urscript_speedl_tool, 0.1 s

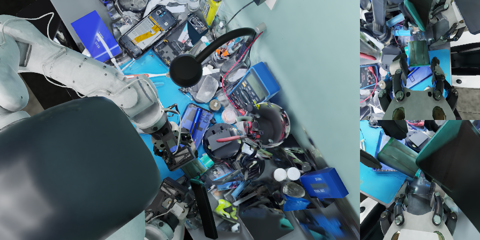R 37 1253 12, 55 45 71, 83 -19 -52, 54. L 10 1205 90, 48 70 -53, -84 21 -49, 57. Camera 1269, 0 99 16, 100 0 0

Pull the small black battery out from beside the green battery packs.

speedl(in_tool([-0.019, -0.016, -0.043, 0.17, 0.00, -0.06]), a=5) # right
rq_move(147) # right
speedl(in_tool([0.000, 0.000, 0.000, 0.00, 0.00, 0.00]), a=5) # left
rq_move(161) # left
